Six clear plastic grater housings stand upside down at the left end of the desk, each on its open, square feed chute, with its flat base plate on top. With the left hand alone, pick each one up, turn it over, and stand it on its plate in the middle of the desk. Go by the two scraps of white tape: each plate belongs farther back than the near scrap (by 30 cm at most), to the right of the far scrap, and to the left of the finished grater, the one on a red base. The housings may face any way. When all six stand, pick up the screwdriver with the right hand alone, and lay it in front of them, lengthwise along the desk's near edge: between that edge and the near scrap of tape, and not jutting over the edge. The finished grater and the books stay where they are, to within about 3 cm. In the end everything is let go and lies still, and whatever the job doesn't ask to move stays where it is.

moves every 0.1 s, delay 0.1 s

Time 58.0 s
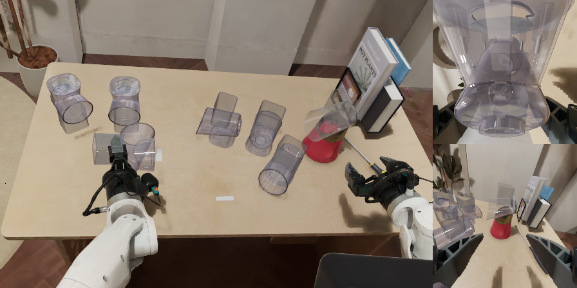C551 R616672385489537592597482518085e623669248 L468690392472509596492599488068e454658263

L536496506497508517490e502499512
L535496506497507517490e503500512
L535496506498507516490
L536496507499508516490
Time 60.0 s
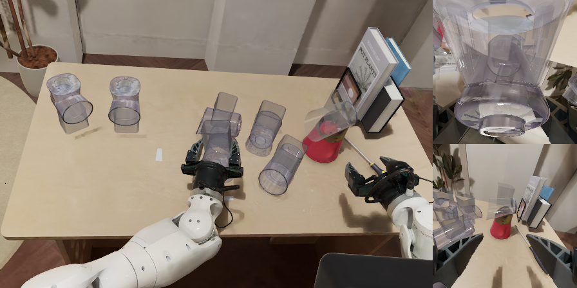C551 R616672385489537592597482518085e623669248 L530683400517494598404521517068e465656287

L509503502505504517490
L508504502505504517490
L506504501502502510490
L501505501500500503490
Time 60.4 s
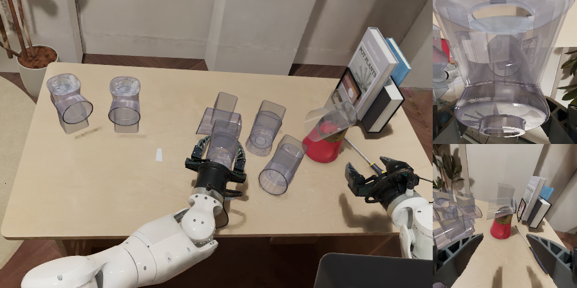C551 R616672385489537592597482518085e623669248 L533683401523492597403500523068e466655290

L500508501
L500509501
L500510500
L500510500
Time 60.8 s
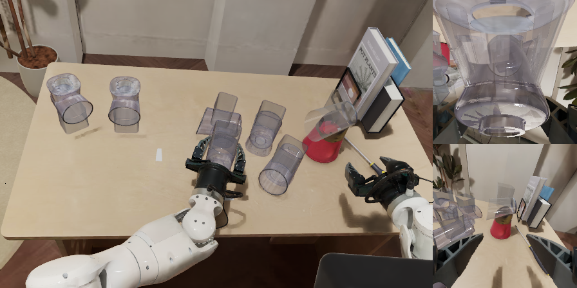C551 R616672385489537592597482518085e623669248 L534685401523492597403500523068e467655290

L500508500
L500504500
L499503499
L499503499
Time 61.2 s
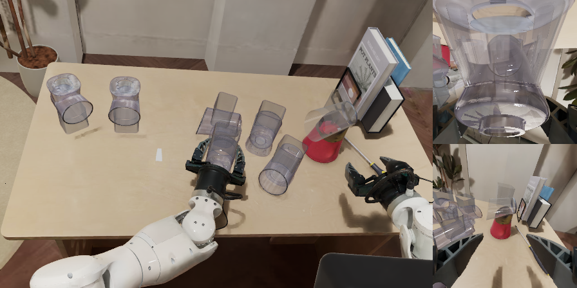C551 R616672385489537592597482518085e623669248 L534687401523492597403500523068e468656290

L499503499
L500502500
L500502500
L500502500
L499502500
L499502500
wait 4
L500502499500500500515
L500502499500500500515
